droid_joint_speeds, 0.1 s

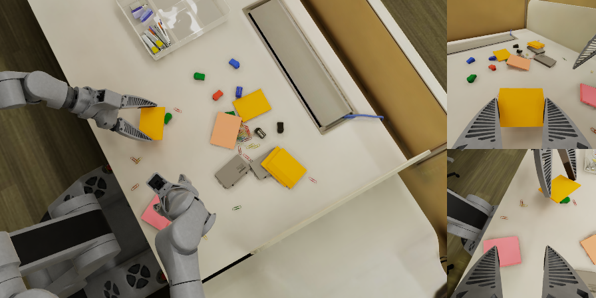R joints 26 -68 -95 -140 21 -43 54, 324 -67 85, -8 36 -93, 94 35 5, 100. L joints 93 25 -11 -155 -11 59 -26, 368 148 73, 63 -41 -66, -54 -84 2, 98. Camera 364 -300 1330, 12 21 -97, 88 -48 0

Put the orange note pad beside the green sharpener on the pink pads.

[-0.19, -0.01, 0.19, 0.61, 0.48, 0.44, -0.21, 0.17, 0.00, 0.00, 0.00, 0.00, 0.00, 0.00, 0.00, 0.26]
